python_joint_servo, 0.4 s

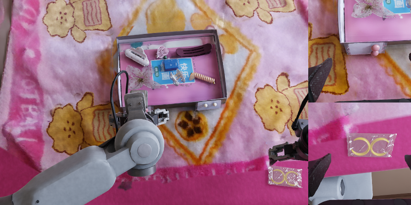R joints -6 24 -61 109 146 -36 64, 287 -265 67, -18 2 -98, -8 -100 -1, 100. L joints 43 -52 26 -116 -93 22 -78, 417 135 92, 48 6 -88, 12 -99 0, 100. Camera 99 85 1055, 34 1 -94, 3 -100 0
right.servo_j([-0.106, 0.416, -1.058, 1.907, 2.547, -0.623, 1.114])
right.gripper.move(0.100)
left.servo_j([0.756, -0.911, 0.453, -2.016, -1.618, 0.389, -1.365])
left.gripper.move(0.100)

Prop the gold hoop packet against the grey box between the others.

right.servo_j([-0.035, 0.413, -1.148, 1.887, 2.571, -0.629, 1.086])
